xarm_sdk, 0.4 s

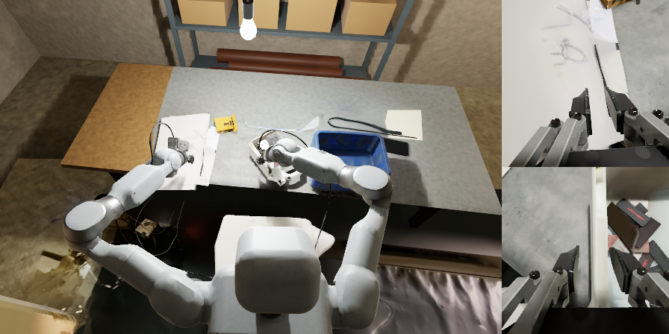R 677 22 94, 42 27 -86, 53 -85 -1, 37. L 650 351 139, 58 -6 -81, -9 -100 0, 18. Camera -115 38 1240, 55 2 -84, 3 -100 -1
right.set_servo_cartesian([677.0, 22.0, 94.1, -179.5, -30.2, 31.8])
right.set_gripper_position(311)
left.set_servo_cartesian([650.5, 351.5, 138.9, 179.7, -35.9, -5.0])
left.set_gripper_position(149)

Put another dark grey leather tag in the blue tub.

right.set_servo_cartesian([678.6, 21.4, 90.8, -179.9, -30.1, 31.8])
right.set_gripper_position(0)
left.set_servo_cartesian([650.4, 351.7, 138.8, 179.7, -35.9, -5.0])
left.set_gripper_position(157)
